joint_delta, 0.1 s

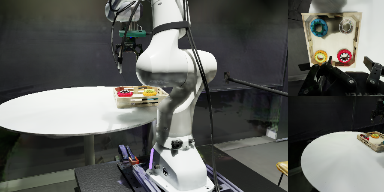R joints 1 20 -9 -90 1 112 6, 665 -85 213, 2 -1 -100, 21 98 0, 88. Camera -641 381 359, 89 -38 -23, -39 -92 0

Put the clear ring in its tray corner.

R495529501536509480494499
